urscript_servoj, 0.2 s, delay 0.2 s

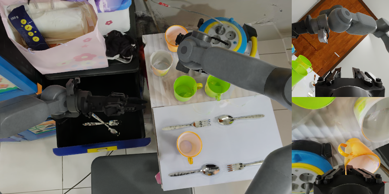R joints 52 58 -113 90 -12 -5 -41, 654 -215 353, 54 -10 -84, 37 92 12, 6. L joints 149 47 -76 -94 -119 -10 63, 375 -33 493, -11 -98 14, -69 17 70, 30. Camera 160 -29 1373, 26 -2 -97, -6 -100 0
servoj([0.9105, 1.0141, -1.9713, 1.5786, -0.2181, -0.0797, -0.7205]) # right
rq_move(237) # right
servoj([2.6086, 0.8121, -1.3220, -1.6355, -2.0837, -0.1755, 1.1062]) # left
rq_move(170) # left

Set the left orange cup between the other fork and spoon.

servoj([1.0536, 1.0004, -1.9699, 1.5612, -0.2152, 0.1965, -0.7622]) # right
rq_move(255) # right
servoj([2.4314, 0.6743, -1.1692, -1.8128, -1.7972, -0.2178, 0.8563]) # left
rq_move(166) # left
